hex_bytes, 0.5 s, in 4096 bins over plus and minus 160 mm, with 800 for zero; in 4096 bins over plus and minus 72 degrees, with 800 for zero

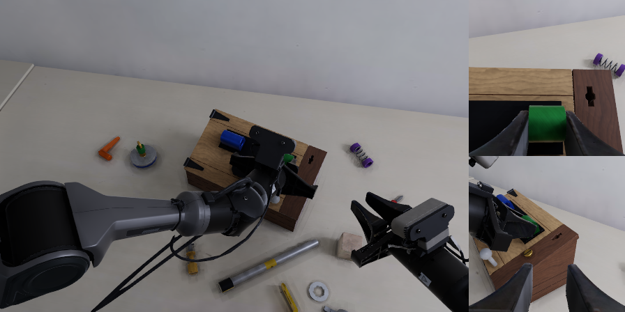R 215 523 290, -46 24 85, 88 0 47, 25. L 98 574 414, 43 50 75, 87 -3 -48, 26. Camera 697, 0 80 60, 100 0 0

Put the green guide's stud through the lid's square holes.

800800800800800800C167F87F77FE7ED7F180CFFF
